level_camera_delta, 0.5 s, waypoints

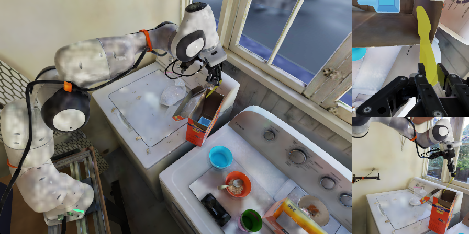R 190 571 603, 38 92 3, 42 -20 89, 23. Camera 923, 0 81 58, 100 0 0

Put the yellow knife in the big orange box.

R500618498502500498477
